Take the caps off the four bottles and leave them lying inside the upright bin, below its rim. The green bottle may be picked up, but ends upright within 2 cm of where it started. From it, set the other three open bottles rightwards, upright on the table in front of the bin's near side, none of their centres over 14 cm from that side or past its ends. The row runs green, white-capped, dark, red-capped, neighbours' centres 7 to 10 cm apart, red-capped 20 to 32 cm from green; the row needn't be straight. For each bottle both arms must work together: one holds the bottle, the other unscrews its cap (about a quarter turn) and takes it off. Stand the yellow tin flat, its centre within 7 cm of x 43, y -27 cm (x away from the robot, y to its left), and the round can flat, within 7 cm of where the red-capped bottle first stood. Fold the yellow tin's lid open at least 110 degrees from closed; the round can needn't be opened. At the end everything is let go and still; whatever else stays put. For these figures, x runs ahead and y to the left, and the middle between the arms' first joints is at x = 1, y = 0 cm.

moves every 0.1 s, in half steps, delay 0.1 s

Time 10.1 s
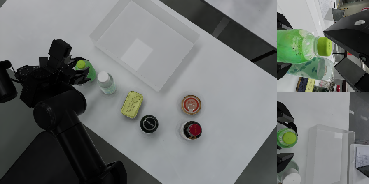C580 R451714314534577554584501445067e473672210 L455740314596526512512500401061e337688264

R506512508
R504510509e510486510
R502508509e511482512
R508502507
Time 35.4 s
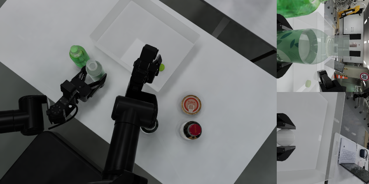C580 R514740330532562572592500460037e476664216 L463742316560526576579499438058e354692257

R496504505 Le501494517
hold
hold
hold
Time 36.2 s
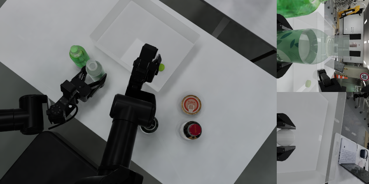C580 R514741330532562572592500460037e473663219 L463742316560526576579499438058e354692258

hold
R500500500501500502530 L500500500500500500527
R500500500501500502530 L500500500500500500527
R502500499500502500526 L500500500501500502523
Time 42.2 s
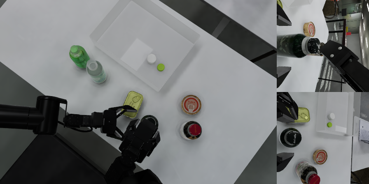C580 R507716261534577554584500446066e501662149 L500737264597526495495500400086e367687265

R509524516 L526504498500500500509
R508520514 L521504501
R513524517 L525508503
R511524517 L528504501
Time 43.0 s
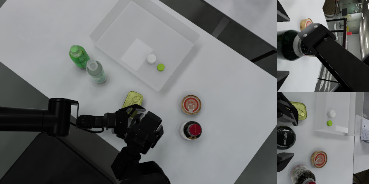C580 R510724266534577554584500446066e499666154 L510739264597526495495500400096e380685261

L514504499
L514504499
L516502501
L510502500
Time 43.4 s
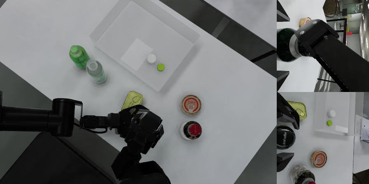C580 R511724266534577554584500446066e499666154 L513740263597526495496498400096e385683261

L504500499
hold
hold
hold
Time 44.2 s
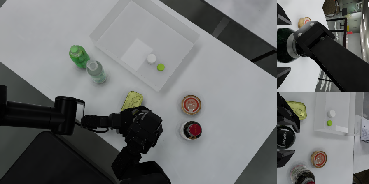C580 R511724266534577554584500446046e499666154 L513740264596526495495500400076e387680264

R500500500500500500464 L500500500500500500460
R500500500500500500464 L499500498500500500460
R500500500500500500464 L499500498500500500460
L500500497500500500460
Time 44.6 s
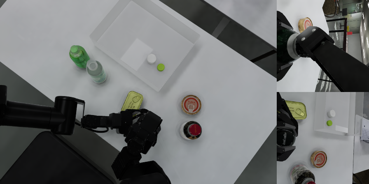C580 R511724266534577554584500446037e499665154 L513740264596526495495500400065e387680264

R498500501500484500490
R496500501500468500490
R497500500500462500490
R497500500500460500490
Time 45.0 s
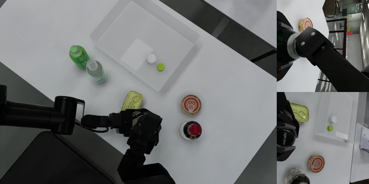C580 R510724267526576559591500460037e501662153 L513740264596526496495500400065e387680264

R497500500499462498490
R496500498499462498490
R496500498500462500490
R496500498498462501490
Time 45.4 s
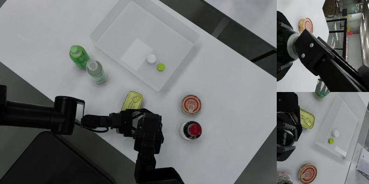C580 R510724267508576564599500488037e505656153 L513740264596526496495500400065e387680264

R496500498498462501490
R497500500500462500490
R497500500500464500490
R496500498500464500490
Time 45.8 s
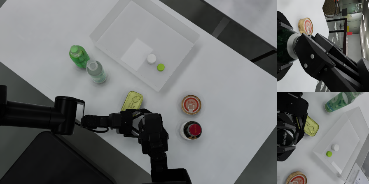C580 R509724267489577563599500517037e508652153 L513740264596526495495500400065e387680264

R496500498500462500490
R497500500500462500490
R496500501500462500490
R496500501500462500490
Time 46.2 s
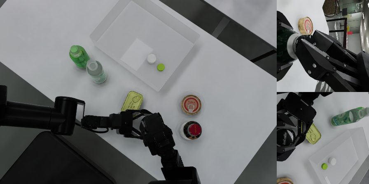C580 R508724266473577558591500541037e509650155 L513740263596526495495500400065e387680264

R496500501500462500490
R497500502500462500490
R495498504500462500490 L499500506
R495496504501462502490 L499500506
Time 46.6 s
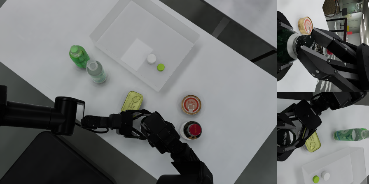C580 R508724265456577546573500568037e509650161 L513740263596526495495500400065e387680264

R497494502501462502490e493516540 L500500503
R497494502500462500490
R495496504501464502490 L498500504
R495496504501464502490 L500500503
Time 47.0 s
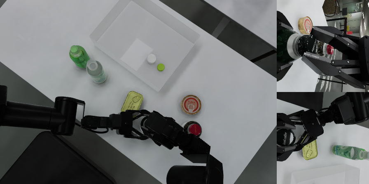C580 R507723265444577532550500586037e509652169 L513740263596526495495500400065e387680264

R498488504500478500490 L501500504
R498480507
R498484504
R498484501
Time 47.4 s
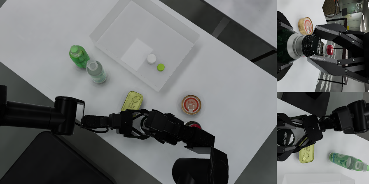C580 R507721265441577524539501592037e508653175 L513740263596526495495500400065e387680264

R498482501
R500480503
R500482503
R501482502
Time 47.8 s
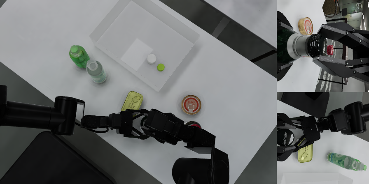C580 R506719265440577524538501592037e509652174 L513740263596526495495500400065e387680264

R501482502
R503488500
R501492502
R500496500
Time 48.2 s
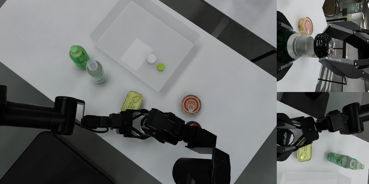C580 R507716265441577524538501592037e509651174 L513740263596526495495500400065e387680264

hold
hold
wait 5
R499498516500514500490
R499494531500528500490
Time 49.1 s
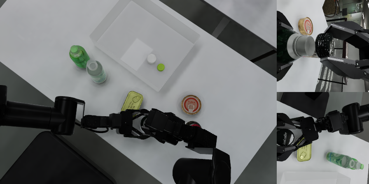C580 R507716266441577526541500591037e509650173 L513740263596526495495500400065e387680264

R495492534500532500490
R495494536499534498490
R494494538497534500490
R492492539498534501490
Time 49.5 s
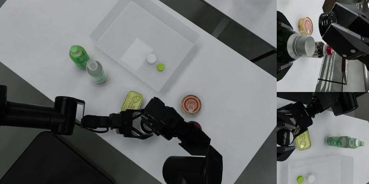C580 R507714274450577539563501578037e510650171 L513740263596526495495500400065e387680264

R492492542500536500490
R489492541500534500490
R488492537500530500490 L500470500
R488492534501526502490 L500440500
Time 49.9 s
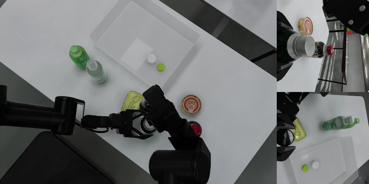C580 R507713282463578551581501558037e509651172 L513740263596527495495500400065e386680265

R489494528501522502490 L503428500
R492496526500522500490 L492430503500496497490
R491496527498522501490 L482430509500488497490
R489496528500522503490 L478426511500488497490
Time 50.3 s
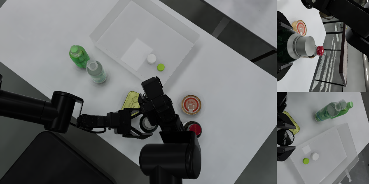C580 R507711288474578557591500541037e507654176 L512728264596527499499500400065e379678275

R490494536501528502490 L462448519500478497490
R489494541500532500490 L444472532500466497490
R485494529501518502490 L459496516497480500490
R483494531500520503490e470532533 L463498514499480498490
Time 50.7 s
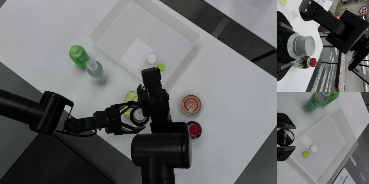C580 R507710294486578561598500522037e504658182 L504719270595527516516500401065e370678280

R497498535498532501490e458540547 L450494533502466499490
R481498532502518503490 L462500516500480500490
R482506529501520504490 L466500521497480500490
R495508534498532501490 L456494544499466498490
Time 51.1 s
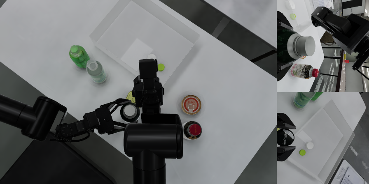C580 R506709300495578562600500508037e499663188 L497720274591527530531501405065e365680279

R481506527501518504490 L468500527499478498490e479516483
R477512530501518504490 L473498528499480498490e484516482
R495520534498532501490 L465498550500468500490
R482518529501520504490e472508529 L477496535502478499490
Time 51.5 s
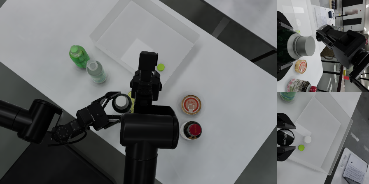C580 R507710305511578561599498484037e490668196 L488719284582527550552500415065e361682276

R479524529501518504490e478504524 L478498534500480497490
R506530528497530500490 L468498554500468497490
R486522528500520503490 L477500543500476500490
R481536532501518504490 L485520529500484500490
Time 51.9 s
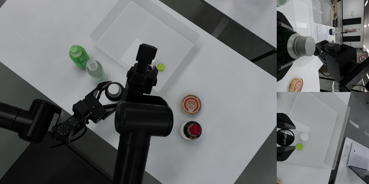C580 R507714310521578559595499468037e483670202 L483719293572526564566501425065e361684274

R498552537500528503490e470496536 L480542536500480500490
R489546528498520504490e483492528 L481540527500482500490
R498546524497508500490 L493536510500492500490
R508554527500506497490 L498538504
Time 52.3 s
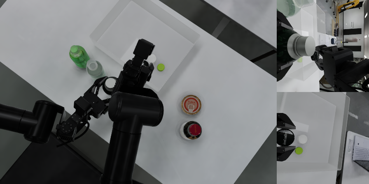C580 R506724317528579555589501454037e477670209 L480726299564527572575501434065e363686270

R503560523 L497542502502498499490
R499542516e501478522 L497530500
R503532513e506476521 L499524496
R514528509 L500520497
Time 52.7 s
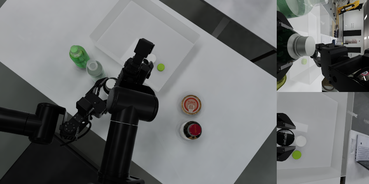C580 R506734321529579555588501452037e476667213 L479734300563526573576500435065e365687266

R509528508 L502518496
R500520510 L502514496
R500516507 L500510497
R500514507 L500508497
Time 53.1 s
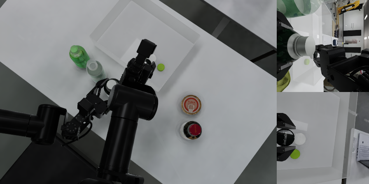C580 R508739323530579554588500452037e475665216 L479737300563526574576501435065e367688264

R500512507e499480518 L502508496
R500512507e500478520 L502508496
R512510503 L500508497
R507508502 L500504497
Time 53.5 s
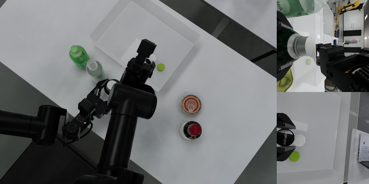C580 R508742324529579554588501452037e474661219 L479740300563526573576501435065e368688263

R501502504
hold
hold
hold
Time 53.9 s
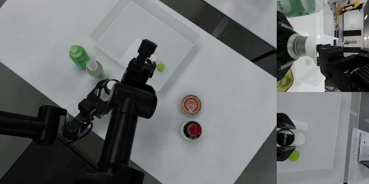C580 R509743324530579554588500452037e474660221 L479740300563526574576501435065e368688263

hold
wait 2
R500500500500502500526 L500500500500500500514
R500500500500502500526 L500500500500500500513
R500500500500500500522 L500500500500500500511
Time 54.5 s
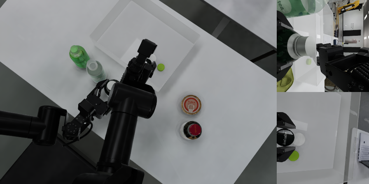C580 R509743324530579554587500451048e474659221 L479740300563526573576500435070e368688263

R500500500500500500507
hold
hold
hold
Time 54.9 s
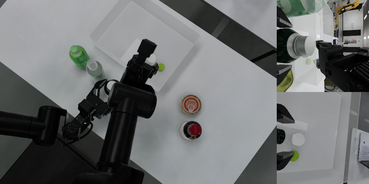C580 R509743324530579554588500452062e474659221 L479740300563526573576500435077e368688263

hold
R496472491 L481494479
R490444480 L466486458
R495450481 L466492458
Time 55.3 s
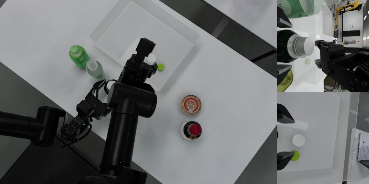C580 R507738324530579554587499451062e477661218 L477738298563525574576500435077e365689263

R496454475 L464492460
R488444471 L454488457497502502500
R488436471500500503500e536502462 L451488452
R483458455495498504500e534504459 L443486468494506505500
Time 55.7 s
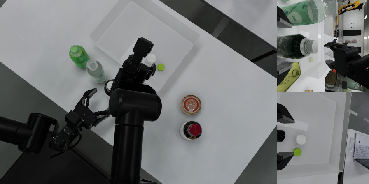C580 R505727319530579554587500451062e484664209 L469735289563527573576500435077e356689265

R487474440491496502500 L434484480490510510500
R483486438492496503500 L433484491490510510500
R483502438491496504500 L442484497492510509500
R479518433489496506500 L444488505490510510500
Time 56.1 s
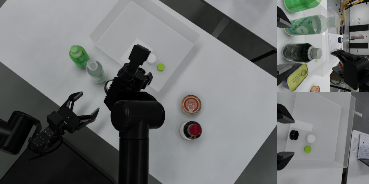C580 R501721308526583550588500453062e489666200 L457732286566535567571500430077e343685272

R479526430489498506500 L444488510488512511500
R477528430489498506500 L468490507495508506500
R478530431489496506500 L489492506e484496499
R478530431489496506500 L500498500e496504491
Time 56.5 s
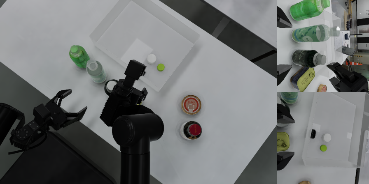C580 R497724296523587545589500455062e490670193 L448730287567542561567500426077e333679277

R490520457492498503500
R488522458492498503500
R481524449492496503500
R482528443491496504500
